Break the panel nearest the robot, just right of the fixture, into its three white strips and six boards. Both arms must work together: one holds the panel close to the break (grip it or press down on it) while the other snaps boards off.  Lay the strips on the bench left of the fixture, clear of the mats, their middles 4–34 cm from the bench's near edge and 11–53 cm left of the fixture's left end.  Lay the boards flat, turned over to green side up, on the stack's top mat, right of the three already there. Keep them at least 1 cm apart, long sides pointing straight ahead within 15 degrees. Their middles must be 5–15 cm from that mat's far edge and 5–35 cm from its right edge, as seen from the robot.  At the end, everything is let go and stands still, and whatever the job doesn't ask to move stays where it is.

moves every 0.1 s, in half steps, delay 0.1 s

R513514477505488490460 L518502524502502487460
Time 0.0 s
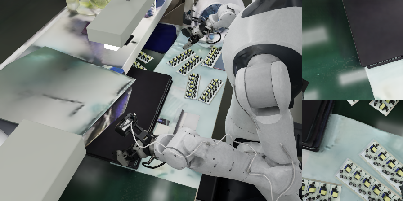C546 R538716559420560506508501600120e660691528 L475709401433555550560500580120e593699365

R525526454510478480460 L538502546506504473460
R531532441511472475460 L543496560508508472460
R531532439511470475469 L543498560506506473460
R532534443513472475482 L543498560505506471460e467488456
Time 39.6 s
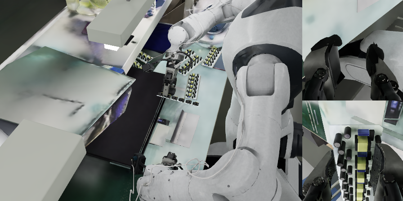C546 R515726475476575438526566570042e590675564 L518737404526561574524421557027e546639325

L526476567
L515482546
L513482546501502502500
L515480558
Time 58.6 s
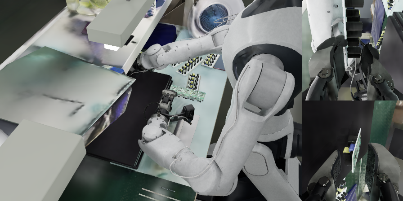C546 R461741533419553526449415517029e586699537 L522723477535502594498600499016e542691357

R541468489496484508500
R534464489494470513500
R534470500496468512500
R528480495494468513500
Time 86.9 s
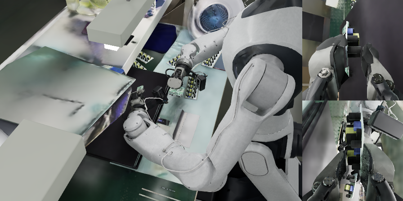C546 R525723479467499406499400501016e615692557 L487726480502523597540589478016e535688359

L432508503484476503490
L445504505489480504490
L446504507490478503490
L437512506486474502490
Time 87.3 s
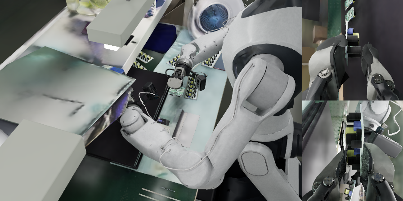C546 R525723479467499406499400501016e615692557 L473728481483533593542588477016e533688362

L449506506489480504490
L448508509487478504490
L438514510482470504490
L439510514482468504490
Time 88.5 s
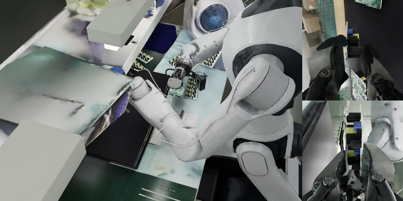C546 R525723479467499406499400501016e615692557 L444736486431556545551582476016e532696390

L487528513494490502490
L488528502494492502490
L493524504496494499490
L495518504
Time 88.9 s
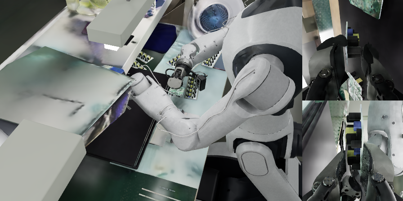C546 R525723479467499406499400501016e615692557 L441741488427557536553582477016e533695399

L494514502496498501490
L496514501496498501490
L497512503498496501490
L496512501
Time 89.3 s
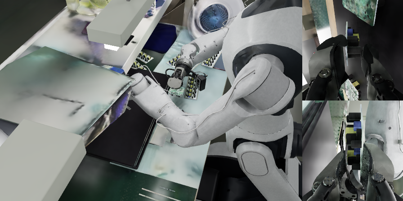C546 R525723479467499406499400501016e615692557 L440744489425558533553582477016e532695402

L496512501498498501490
L498510501
L500508500
L501508497
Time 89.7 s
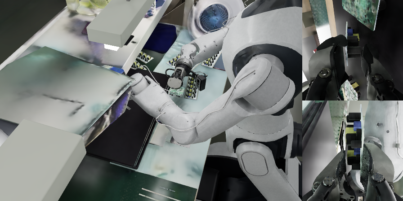C546 R525723479467499406499400501016e615692557 L439744489425557532553582478016e532694404

L503506497
L503506497
L502506499
L501506497
L501506497
L502506499
L502506499
L501504497
L501504497
L502504499
L502504499
L501504497
L501504497
L502504499
L504504499499500498515
L503502497499500498515
L525486488500500500512
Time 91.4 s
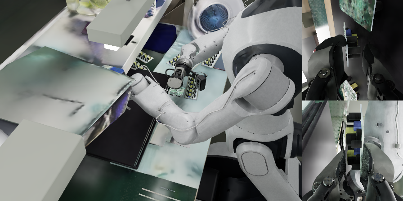C546 R525723479467499406499400501016e615692557 L440746489426559532554581476028e533695403

L544462481
L548462484
L535458484510514505500
L525456481515528508500
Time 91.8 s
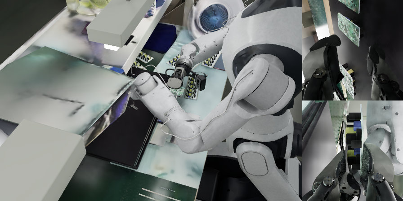C546 R525723479467499406499400501016e615692557 L449740486427557537552582476030e536698393

L519466473513534508500
L520474479513534508500
L518478477514532510500
L520478479514534510500
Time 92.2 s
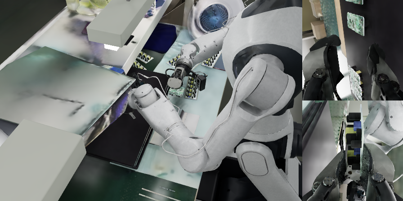C546 R525723479467499406499400501016e615692557 L453735482435550557543586473030e536696378

L524480477513534508500
L527480481513534508500
L536480482513534508500
L542480482513534508500
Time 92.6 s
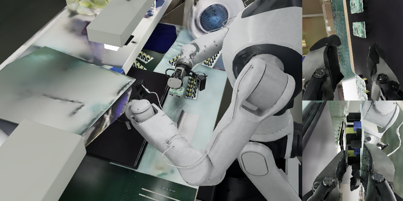C546 R525723479467499406499400501016e615692557 L459732478450540577531591473030e536691364

L552480485513534508500
L557480488513534508500
L564480490515532508500
L566482491513532508500
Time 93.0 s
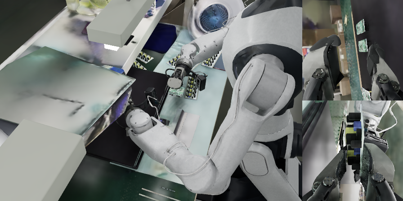C546 R525723479467499406499400501016e615692557 L473728475472527592519596477030e537687356

L542490495508520506500
R490500503 L541488495508520506500
R482500508 L561484495513528506500
R484500507 L545490496508520504500
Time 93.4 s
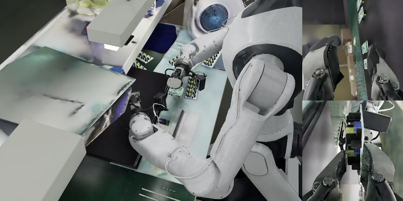C546 R524723479467499406499400501016e614692556 L483726474486520597512597481030e538685353

R484500509502502499490 L545492496508520504500
R482500510 L561486495511528509500
R484500507 L547494495508520506500
R484500507 L549494495508520504500
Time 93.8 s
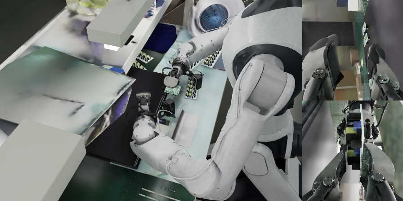C546 R520723481466500406499400501016e612692556 L495724472504514599506599486030e538684351

R482500508 L563490494513526506500
R484500507 L549494496510520505500
R491500505 L552498498508520506500
L561494499511524507500
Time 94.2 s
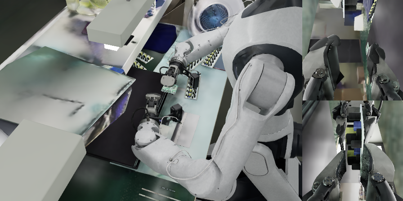C546 R518723482466500406499400501016e610693556 L506724471518508598502600492030e539685351

L554496499510522505500
L538496515508514504500
L528494527505508503500
L524490528505506503500
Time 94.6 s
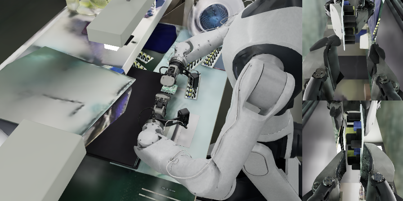C546 R518723482466500406499400501016e610693556 L517724472530504595499600497030e539686353

L518492522503506503500
L514490518503504503500
L511490515503504503500
L509492514
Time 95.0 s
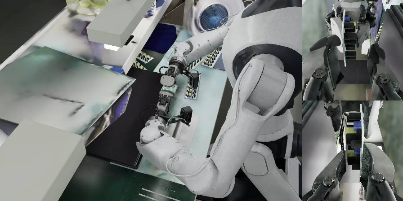C546 R518723483466500406499400501016e610693556 L520724475533503594498600498030e539688355

L509492514
L508492512503504501500
L508492512
L506492513
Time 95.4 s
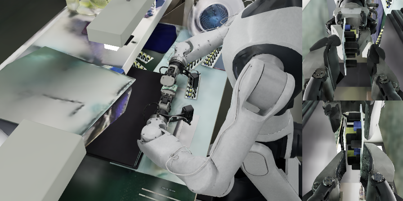C546 R518723483466500406499400501016e610693556 L522724477535502594498600498030e539689356

L503492510
L502492506
L499494504
L499492504
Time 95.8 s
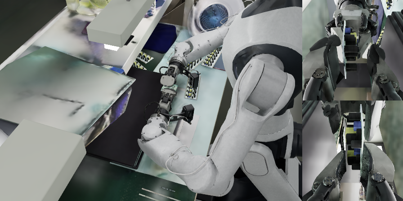C546 R518723483466500406499400501016e610693556 L522724477535502594498600498030e539689357

L499492504
L499492504
L499494503
L499496503
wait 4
L500500500501500502470
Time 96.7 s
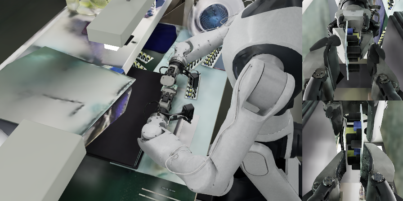C546 R518723483466500406499400501016e610693556 L522723478535502594497600499030e538689357

L500500500501500502470
L500500500500500500483
L500500500500500500485
L500500500500500500485
L500500500500500500485
R502502499495500485490
R502504499490500470490
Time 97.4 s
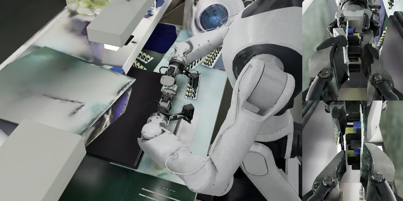C546 R518723483466500406496400501016e610693556 L522723478535502594496600499016e538689357

R504506499489500466490
R506506498486500465490
R505506496486500465490
R505506496487498466490
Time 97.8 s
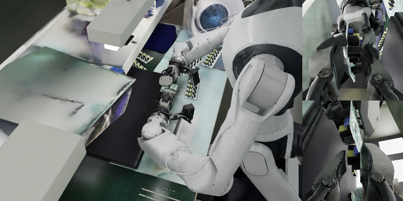C546 R517723483465500406468406512016e610692556 L523723478536502593496600500016e538689357

R482504516499508477490
R457504537510520491490
R454500545511522496490
R453500543511522494490
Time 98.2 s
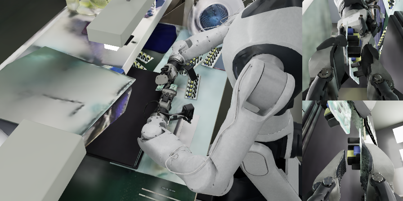C546 R511724488455506411459410514016e610691557 L522723478535502594496600499016e538689357

R449502544513524494490
R454500540511522496490
R452502541513522494490
R447504545513524494490
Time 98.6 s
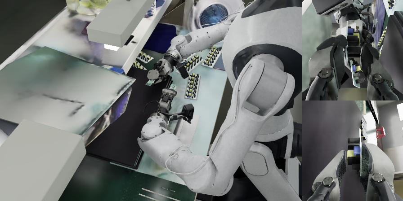C546 R502725495443515419457411514016e610690558 L522723478535502594496600499016e538689357

R452500539511520496490
R453504536511520494490
R445506537513524494490
R452504533511522496490
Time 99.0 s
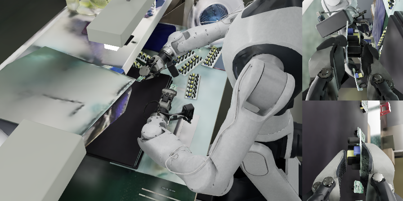C546 R490726505430526434455412513016e608690558 L522723478535502594496600499016e538689357

R451504531511522496490
R444508535513524494490
R452504528509520495490
R450508527513524494490e475518476
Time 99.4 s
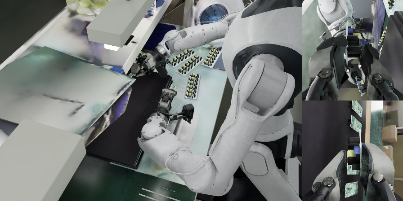C546 R481727510422533447454412513016e604692556 L522723478535502594496600499016e538689357

R440514530516530493490
R461504515508518498490
R466506511509520495490
R454514519516530491490
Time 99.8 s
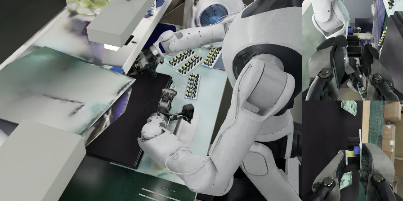C546 R471729515416541464452413514016e599695550 L522723478535502594496600499016e538689357

R448508502516532493490
R453510497516532493490
R460512486516532493490
R463514483516532491490
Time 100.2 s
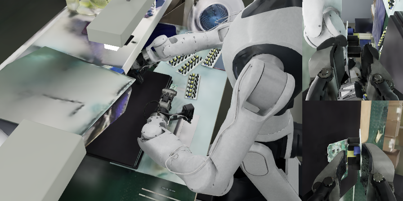C546 R461732516413549491451414515016e590698541 L522723478535502594496600499016e538689357

R465514478516530491490
R463512478516530493490
R471522482511522494490
R481526487505510496490
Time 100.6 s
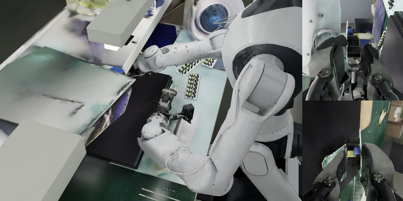C546 R453735513417553516449416517016e580700527 L522723478535502594496600499016e538689357

R490528501505506496490
R492522501504506499490
R493518498504504499490
R495516497503504497490
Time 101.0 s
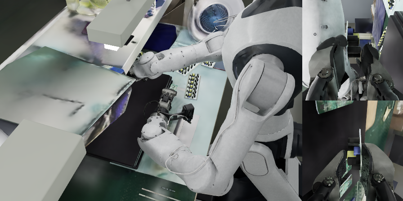C546 R451740512419554522449416518016e575699522 L522723478535502594496600499016e538689357

R494510500
R493508498502502499490
R496510499504502499490
R495512497504502499490
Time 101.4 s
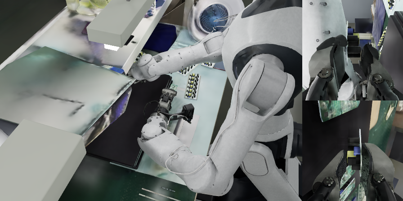C546 R449742512420555525448416518016e573698520 L522723478535502594496600499016e538689357

R497508499
hold
hold
hold
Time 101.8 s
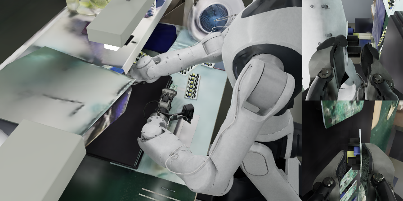C546 R449743512420555526448416517016e572698519 L522723478535502594496600499016e538689357

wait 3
R502502499500500500514
R502500499500500500514
R527484493500500500512
R550470486
R552470485
